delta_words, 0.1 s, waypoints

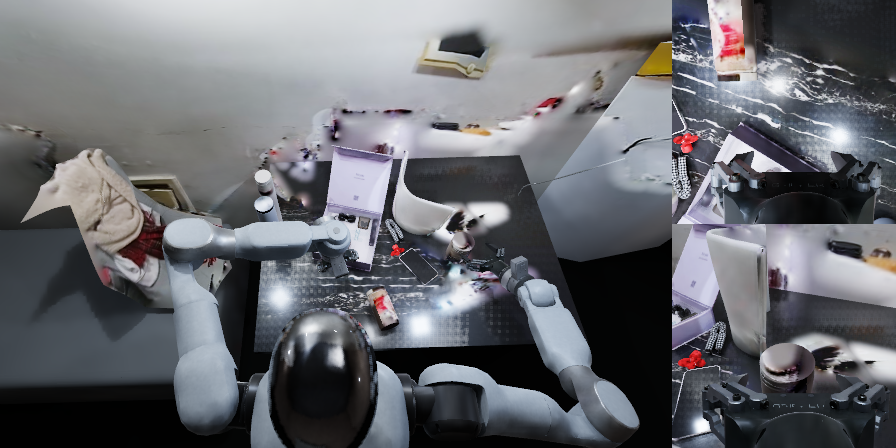R 456 1182 618, -33 50 80, 93 -1 38, 102. L -9 1155 539, 8 98 18, -95 13 -29, 92. Camera 1309, -1 85 52, 100 2 0

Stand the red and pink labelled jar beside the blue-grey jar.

R left 2 down 7 away 5 tipaway 0 L right 24 down 6 near 14 tipnear 4 cw 1 tipright 2 close 1
